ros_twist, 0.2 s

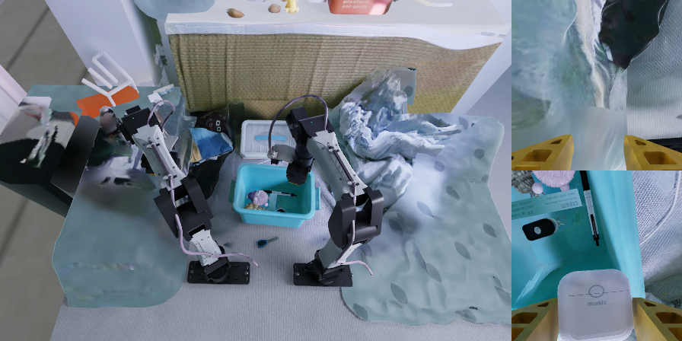R 281 -76 195, 7 4 -100, 95 -29 5, 45. L 254 332 219, 1 0 -100, -10 -100 0, 32. Camera -188 47 994, 51 1 -86, 2 -100 0

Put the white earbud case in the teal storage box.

right_twist: {linear: {x: -0.071, y: -0.001, z: -0.053}, angular: {x: -0.07, y: 0.13, z: 0.20}}
right_gripper: {position: 0.041}
left_twist: {linear: {x: 0.000, y: 0.000, z: 0.000}, angular: {x: 0.00, y: 0.00, z: 0.00}}
left_gripper: {position: 0.033}
